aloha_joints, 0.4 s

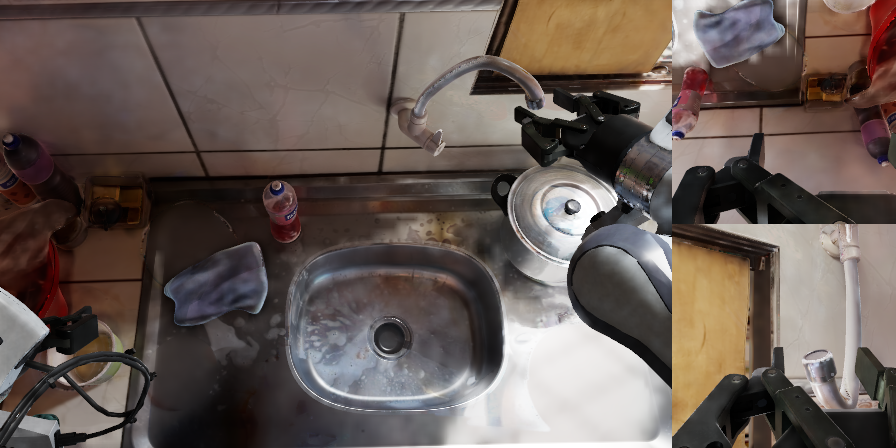R joints 47 -34 -43 -142 11 172 -39, 589 -270 483, 78 36 -50, -42 91 0, 56. L joints 2 -64 7 -160 6 127 5, 351 359 409, 50 2 -87, 2 100 4, 88. Camera 189 7 1096, 37 -1 -93, -3 -100 0
[0.035, -1.116, 0.125, -2.798, 0.098, 2.214, 0.091, 1.00, 0.828, -0.592, -0.746, -2.474, 0.195, 3.003, -0.678, 0.64]

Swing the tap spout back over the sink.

[0.035, -1.116, 0.125, -2.798, 0.098, 2.214, 0.091, 1.00, 0.740, -0.556, -0.599, -2.530, 0.198, 3.074, -0.573, 0.42]
